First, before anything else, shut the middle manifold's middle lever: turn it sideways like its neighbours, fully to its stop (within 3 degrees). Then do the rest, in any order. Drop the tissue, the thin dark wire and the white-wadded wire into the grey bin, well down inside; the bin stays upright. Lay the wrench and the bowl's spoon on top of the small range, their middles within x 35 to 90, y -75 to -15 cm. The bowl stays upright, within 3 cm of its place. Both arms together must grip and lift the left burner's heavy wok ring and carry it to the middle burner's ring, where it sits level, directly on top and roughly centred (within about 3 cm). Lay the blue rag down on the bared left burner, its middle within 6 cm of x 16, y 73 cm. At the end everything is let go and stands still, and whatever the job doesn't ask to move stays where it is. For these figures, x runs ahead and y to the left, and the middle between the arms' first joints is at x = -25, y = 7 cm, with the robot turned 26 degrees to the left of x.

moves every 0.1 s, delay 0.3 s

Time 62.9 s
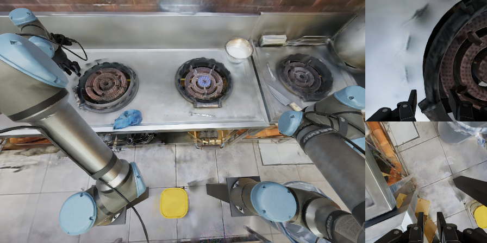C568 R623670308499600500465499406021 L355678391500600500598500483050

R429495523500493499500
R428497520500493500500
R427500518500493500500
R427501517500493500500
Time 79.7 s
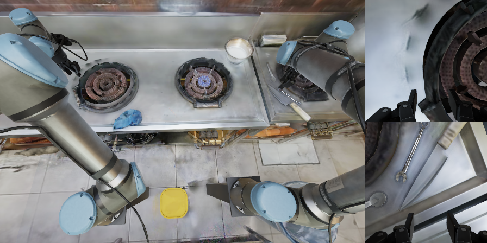C568 R635667372500600500464500407050 L355678391500600500598500483050

R425499501500481500500
R424499500500480500500
R424500502500480500500
R425500501500480500500
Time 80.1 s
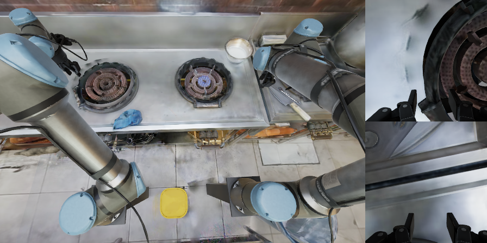C568 R611667373500600500485500401050 L355678391500600500598500483050

R425500501500481500500
R425499501500481500500
R424499501500481500500
R425500501500480500500
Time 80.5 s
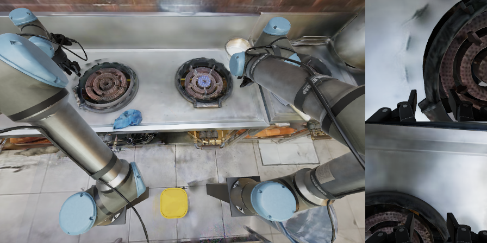C568 R580667373500600500513500401050 L355678391500600500598500483050

R424501501500480500500
R425501501500480500500
R424501500500481500500
R425500500500481500500
